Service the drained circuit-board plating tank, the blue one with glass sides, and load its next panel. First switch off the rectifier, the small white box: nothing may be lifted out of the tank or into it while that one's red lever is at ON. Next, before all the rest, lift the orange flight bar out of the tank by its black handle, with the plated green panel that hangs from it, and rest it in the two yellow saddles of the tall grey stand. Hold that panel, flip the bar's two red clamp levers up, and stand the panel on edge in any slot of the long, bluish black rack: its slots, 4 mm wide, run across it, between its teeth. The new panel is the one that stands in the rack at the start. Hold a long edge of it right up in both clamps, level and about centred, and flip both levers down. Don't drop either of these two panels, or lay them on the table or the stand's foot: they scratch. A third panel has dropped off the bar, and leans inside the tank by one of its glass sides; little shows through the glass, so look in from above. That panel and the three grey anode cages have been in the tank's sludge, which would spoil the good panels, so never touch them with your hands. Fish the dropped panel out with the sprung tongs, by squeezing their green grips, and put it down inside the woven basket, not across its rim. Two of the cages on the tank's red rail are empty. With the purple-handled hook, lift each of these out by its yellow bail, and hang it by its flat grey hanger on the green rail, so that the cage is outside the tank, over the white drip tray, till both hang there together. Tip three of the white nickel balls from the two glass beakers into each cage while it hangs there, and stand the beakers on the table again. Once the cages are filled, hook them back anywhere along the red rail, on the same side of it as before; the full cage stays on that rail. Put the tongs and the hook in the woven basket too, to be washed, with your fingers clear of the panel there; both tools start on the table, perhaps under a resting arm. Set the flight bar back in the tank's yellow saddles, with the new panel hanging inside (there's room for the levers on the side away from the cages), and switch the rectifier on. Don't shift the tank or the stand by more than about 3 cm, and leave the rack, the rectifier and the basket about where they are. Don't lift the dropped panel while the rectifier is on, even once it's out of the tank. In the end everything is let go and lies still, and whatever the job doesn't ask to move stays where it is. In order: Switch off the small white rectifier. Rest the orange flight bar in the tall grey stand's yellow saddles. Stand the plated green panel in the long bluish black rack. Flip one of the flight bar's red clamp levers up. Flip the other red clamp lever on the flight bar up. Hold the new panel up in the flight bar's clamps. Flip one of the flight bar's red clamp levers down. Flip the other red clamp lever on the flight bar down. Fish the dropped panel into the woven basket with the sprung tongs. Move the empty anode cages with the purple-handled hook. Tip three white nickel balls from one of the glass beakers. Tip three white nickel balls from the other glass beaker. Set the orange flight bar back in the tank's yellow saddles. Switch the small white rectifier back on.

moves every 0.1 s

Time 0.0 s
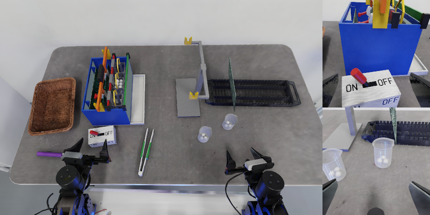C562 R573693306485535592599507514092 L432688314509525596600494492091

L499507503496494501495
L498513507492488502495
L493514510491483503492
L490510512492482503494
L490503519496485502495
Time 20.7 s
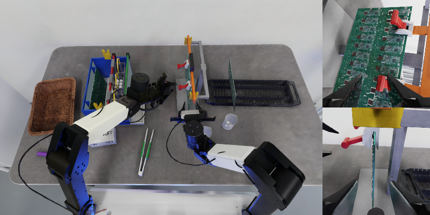C562 R527682352500517599600499501041 L512674366573542554534409524031

R499502509
R499502507
R499501508
R499501509
R500502508
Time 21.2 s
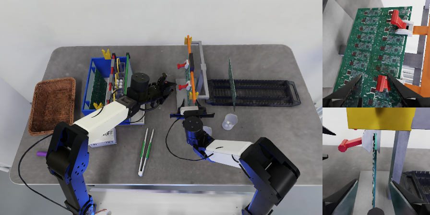C562 R527683356499517599600500501041 L512674366573542554534409524031

R500503508
R500502508
R499501506
R499501503500499500460
R500501501500499500460
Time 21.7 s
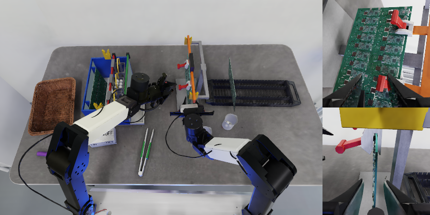C562 R527683359499517599600499501016 L512674366573542554534409524031

R500500500500499500475
R500500500500499500494
hold
hold
hold
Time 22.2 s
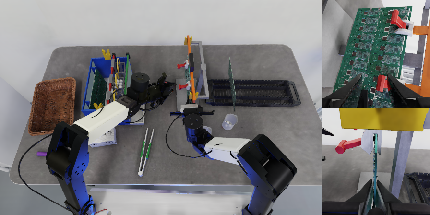C562 R526683359498516599600499502002 L512674366573542554534409524031

hold
hold
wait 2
L511499501
L521499502500499500500
L523494501
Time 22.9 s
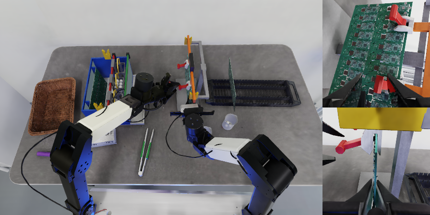C562 R527683359498517599600500502002 L517675366574541553534409523031

L518490501
L508484503
L502481502
L502476501
L504470501
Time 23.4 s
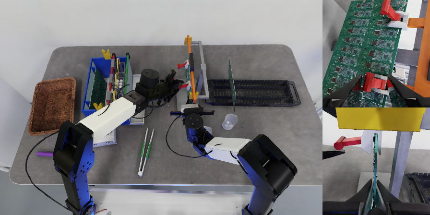C562 R527683359498516599600500502002 L519671366572545553536411527031

L506466501502499497500
L507467500502500497500
L504480499
L500493499
L489502508499498499500
